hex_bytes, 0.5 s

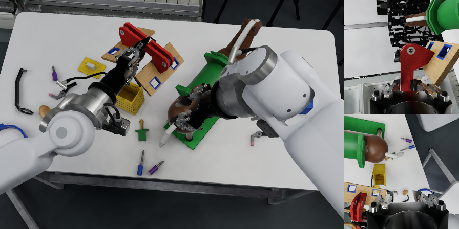R 5 686 261, -51 84 19, -44 -7 -89, 41. L -63 721 457, 49 19 85, -17 98 -12, 26. Camera 1081, 0 94 35, 100 0 0

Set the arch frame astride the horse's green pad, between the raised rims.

6C45C381880574994B8708077FE8027FA7FF811FFF
